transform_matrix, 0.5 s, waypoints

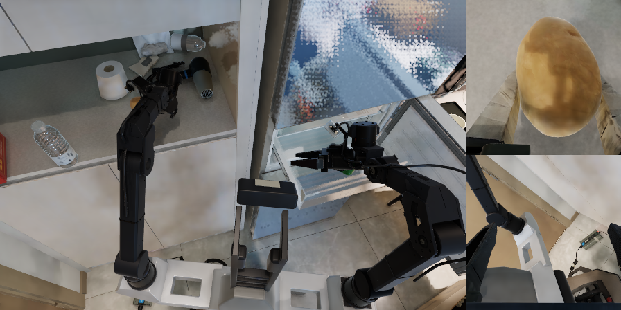R 280 -111 429, 12 96 -26, 70 -27 -66, 101. L 478 390 383, 44 65 -62, 83 -55 1, 56. Camera -172 42 1098, 56 4 -83, 8 -100 1
right matrix: 0.707 0.697 0.120 0.280 0.104 -0.270 0.957 -0.111 0.700 -0.664 -0.263 0.429; gripper: 0.101
left matrix: 0.336 0.834 0.438 0.478 0.520 -0.552 0.652 0.390 0.785 0.009 -0.619 0.383; gripper: 0.056

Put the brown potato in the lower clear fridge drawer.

left matrix: 0.440 0.463 0.770 0.449 0.171 -0.885 0.434 0.301 0.882 -0.059 -0.468 0.412; gripper: 0.016
